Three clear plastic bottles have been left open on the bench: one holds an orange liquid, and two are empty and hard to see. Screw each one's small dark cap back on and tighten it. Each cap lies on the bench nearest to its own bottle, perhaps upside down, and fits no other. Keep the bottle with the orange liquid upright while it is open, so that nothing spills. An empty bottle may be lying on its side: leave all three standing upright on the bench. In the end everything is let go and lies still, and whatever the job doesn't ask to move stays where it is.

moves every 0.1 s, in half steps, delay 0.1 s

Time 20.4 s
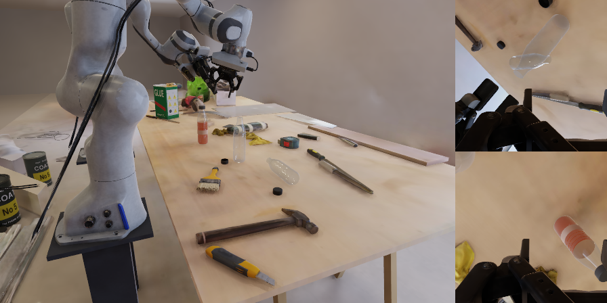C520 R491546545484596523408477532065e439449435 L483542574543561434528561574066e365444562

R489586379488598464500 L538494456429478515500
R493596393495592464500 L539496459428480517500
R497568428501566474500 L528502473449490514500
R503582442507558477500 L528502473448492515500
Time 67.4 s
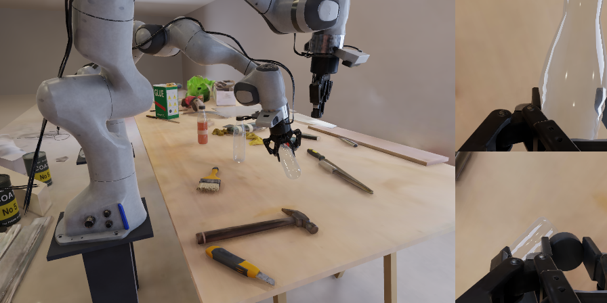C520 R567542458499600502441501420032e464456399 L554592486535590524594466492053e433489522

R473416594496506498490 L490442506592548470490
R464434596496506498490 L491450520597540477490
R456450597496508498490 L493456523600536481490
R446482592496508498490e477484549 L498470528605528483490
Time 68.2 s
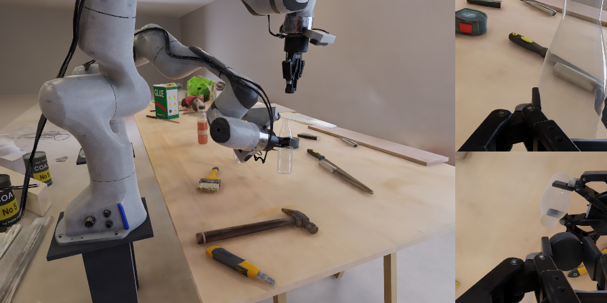C520 R550533488497600501442499419032e461453409 L552580485570526567571488431053e421500497

R477612511496510494490 L515552525536500504490
R501604494498508495490 L514542527519496507490
R521590483497508492490 L513526528512494508490
R528566487499506493490 L510512529509494509490
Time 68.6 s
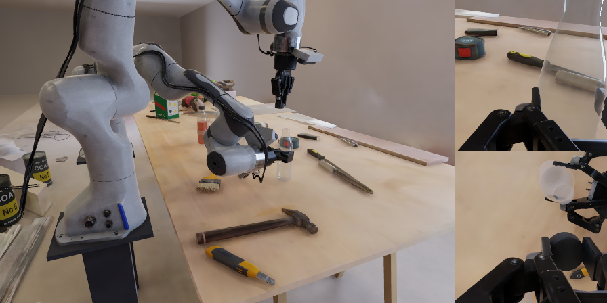C520 R546548489496600500441498420032e461453410 L553587485572515568569495428053e421510493

R527548495499506493490 L507512528506494510490
R522532504499504493490 L505512531506494510490
R519520507500504491490 L504514533506494510490
R515514510500504491490 L502514534506492510490
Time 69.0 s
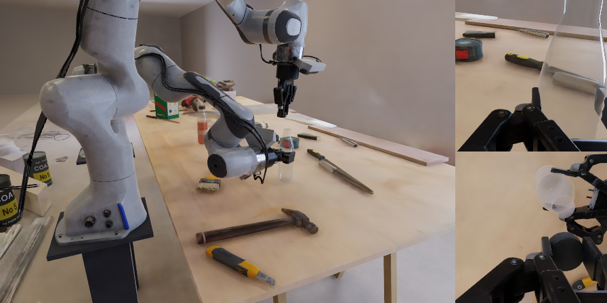C520 R547553487496600501440498420032e463454409 L554587484572514568569495428053e421512493

R514510507498504490490 L502514534506492512490
R513510506497504492490 L502514534506492512490
R514512504497504492490 L502514534506494512490
R514512504497504492490 L502514534506492512490
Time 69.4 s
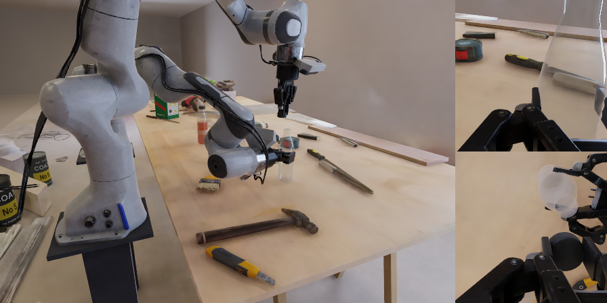C520 R548552487497600501440499420032e464454409 L554586484572514568569495428053e421512493

R514512504497504492490 L502514534506492512490
R514512504497504492490 L502514534506492512490
R514512504497504492490 L502514534506492512490
R511510505498504495490 L501514536504492511490
R507508503 L501516531502494510490
R504504502 L500514524502494510490
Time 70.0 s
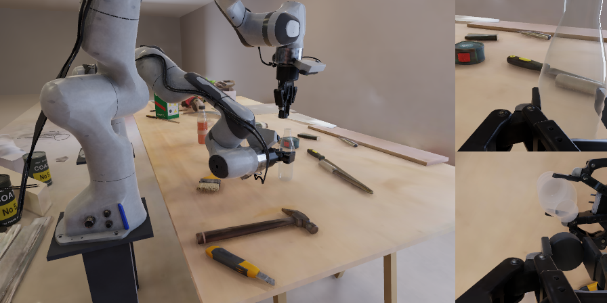C520 R549554488499600499439499421032e464455409 L555587486571513569570497428053e422512493

R504502500 L497514521502496510490
R504500500 L498514519502496510490
L498514519502496510490
L498514519502496510490
L498514519500496509490
L498514519500496509490
L496514518501496507490
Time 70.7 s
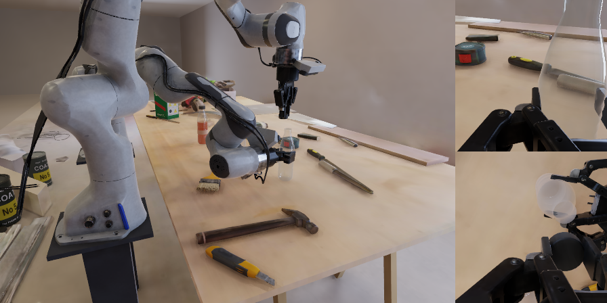C520 R549554488500600499439499421032e464455409 L555587486571513569570498429053e422512493

L497512516501496507490
L496512514499496506490
L496512514499496506490
L496512514499496506490
L496512514499496506490
L496512514499496506490
L496512514499496506490
L494512513499496506490
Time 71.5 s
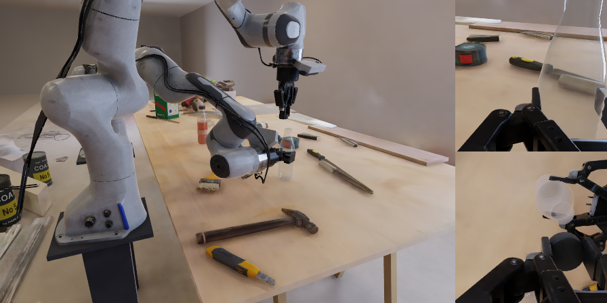C520 R549554488500600500439499421032e465455409 L555587487571513569570499429053e422512494

L495512511499496506490
L494510508497496505490
L492510507
L492510507
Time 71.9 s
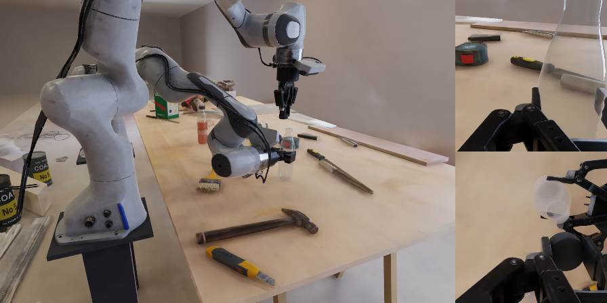C520 R549554488500600500439499421032e465455409 L555587488570514570571500429053e423513494

L490510506
L491510505
L491510505
L491510505
L491510505
R504504497 L491510505
R507510494 L491510505
R513520491 L491510505
R519528489 L492510503
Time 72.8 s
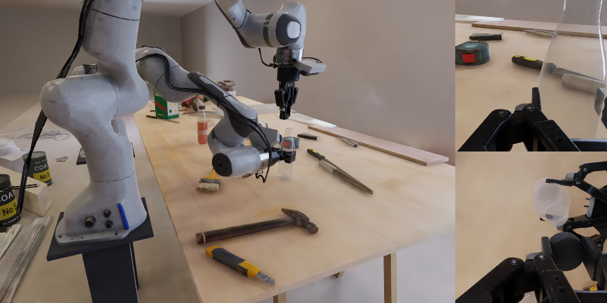C520 R550555487500600499439499421032e465455409 L555587488570515570571499430053e423513494

R523532489 L492510503
R523534489 L492510503
R519530493 L492510503
R515524496 L492510503
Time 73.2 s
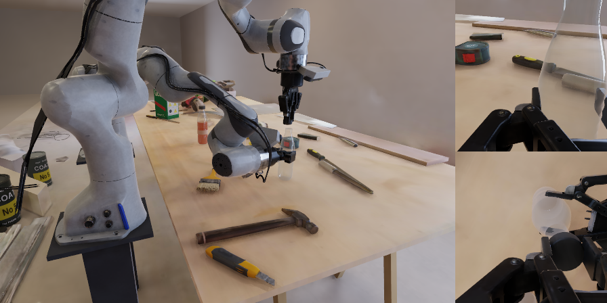C520 R553559484500600499439499421032e468457408 L555587488570515570571499430053e423513494

R508522502 L492510503
R505522504 L492510503
R503524504 L492510503
R501528503 L494510504
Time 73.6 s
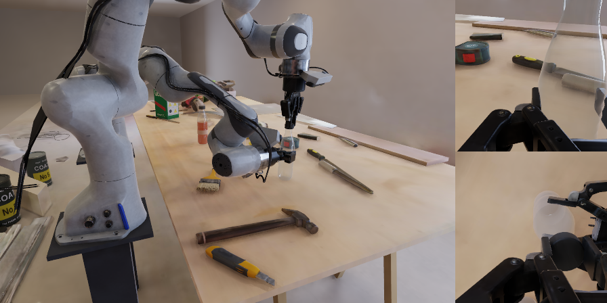C520 R554563485499600500439499421032e471459407 L555587488570515570571500430053e423513494

R503530499 L492510503
R501532498 L492510503
R501532498 L492510503
R499536497 L492510503
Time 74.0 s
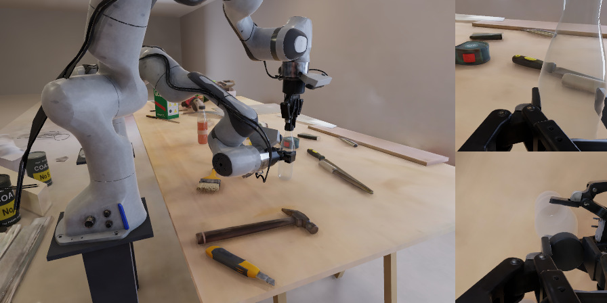C520 R554564485500600499439499421032e472459408 L555587488569515570571500430053e423513494

R499534497502508501490 L492510503
R499532497502516501490 L492510503
R498532495502540501490 L492510503
R496532494502560501490 L490510502
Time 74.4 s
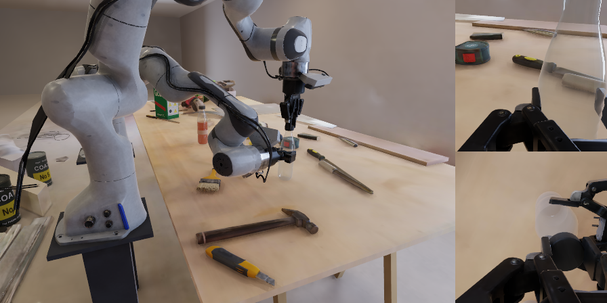C520 R555564485500600499433499426032e471459408 L555587488569515570571500430053e423513495

R494532493502574501490 L490510502
R494532493504582502490 L490510502
R493532492504584502490 L489510499
R494532490504586502490e485490526 L489510499
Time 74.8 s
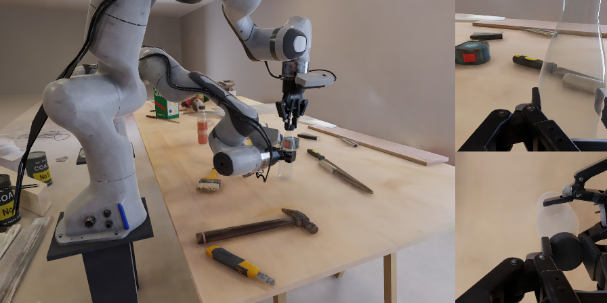C520 R555564485500600499410499457032e470458411 L556587489569515571571500430053e423513495

R492532489502586501490e483490527 L489510499
R492532489502586501490 L487510498
R490532489502588501490 L487510498
R491532487502588501490 L487510498
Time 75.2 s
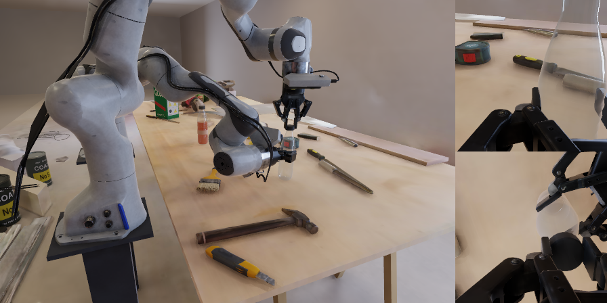C520 R554564486499600499400499499032e468457414 L556587489569515571572500430053e423513495

R491532487502588501490 L488510497
R489532486502586501490 L486510496
R489530486502586501490 L486510496
R489528486502586501490 L486510496
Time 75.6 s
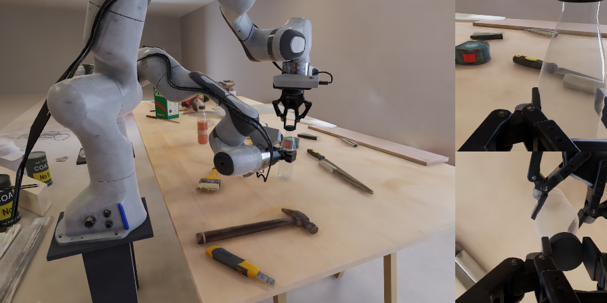C520 R554565486499600499410500543032e467457416 L556587489569515571572500430053e423513495

R489526486502586501490 L486510496
R489524486500586500490 L486510496
R489522486501586498490 L486510496
R489520486501586498490 L486510496
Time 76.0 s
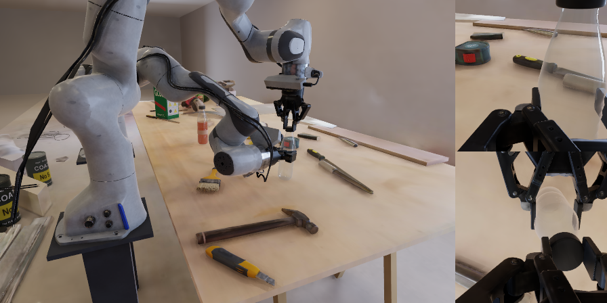C520 R554565486499600499436500577032e466456418 L556587489569515571572500430053e423513495

R489520486502586501490 L486510496
R489520486502588501490 L486510496
R489520486502588501490 L486510496
R489520486500588500490 L486510496
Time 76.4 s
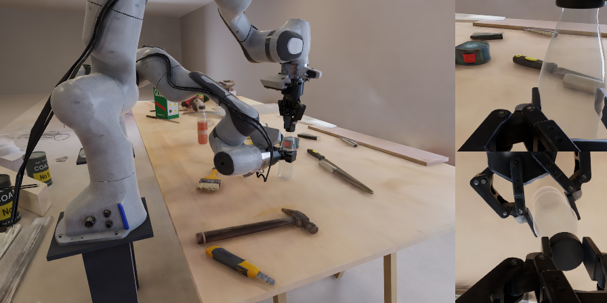C520 R553566486500600499475501597032e465455420 L556587489569515571572500430053e423513495

R489520486500586500490 L486510498
R489520486502586501490 L486510498
R489520486501588503490 L486510498
R489520486501588503490e486494516 L486510498
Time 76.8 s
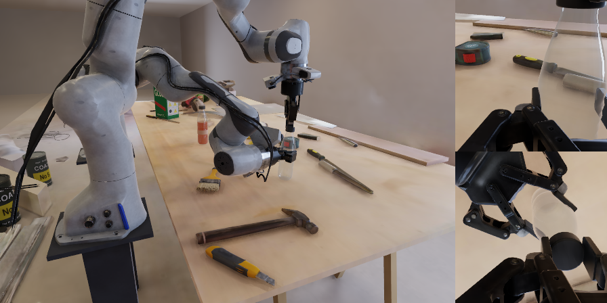C520 R553566487500600499519501598032e464455421 L556587489569515571572500430053e423513495

R489520486501588503490e486494516 L486510498
R490520489501590503490 L486510498
R500500500500500500490 L487510498
R500500500500500500490 L487510498
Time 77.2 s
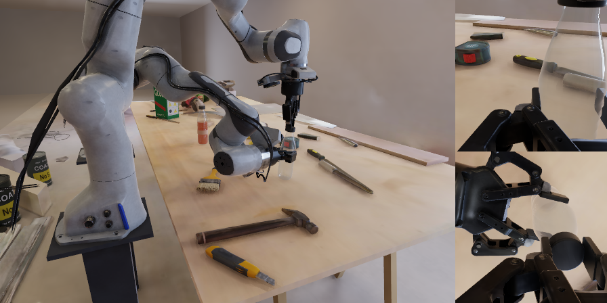C520 R554565487501600498551501586032e463455423 L556587489569516571571501430053e423513495

R500500500500492500490 L487510498
L487510498
L487510498
R501504498503488504490 L487510498
R499510497504480506490 L487510498
